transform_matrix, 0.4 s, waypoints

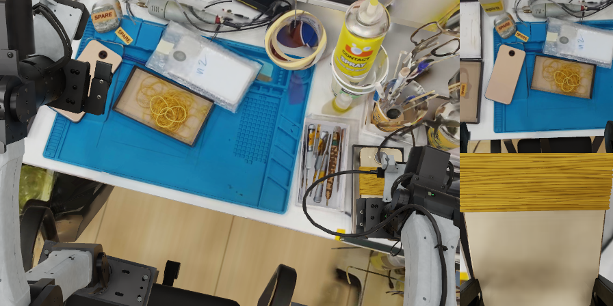R 211 -250 37, 2 -1 -100, 18 -98 1, 75. L 276 270 307, 49 -2 -87, -3 -100 0, 98. Camera 57 -7 1053, 20 5 -98, 24 -97 0
right matrix: 0.984 0.178 0.019 0.211 0.178 -0.984 -0.010 -0.250 0.017 0.014 -1.000 0.037; gripper: 0.075
left matrix: 0.872 -0.026 0.489 0.276 -0.021 -1.000 -0.017 0.270 0.489 0.005 -0.872 0.307; gripper: 0.098

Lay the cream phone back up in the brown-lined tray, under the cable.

right matrix: 0.984 0.179 0.017 0.212 0.179 -0.984 -0.003 -0.246 0.016 0.006 -1.000 0.035; gripper: 0.060
left matrix: 0.872 -0.026 0.489 0.276 -0.021 -1.000 -0.017 0.270 0.490 0.005 -0.872 0.307
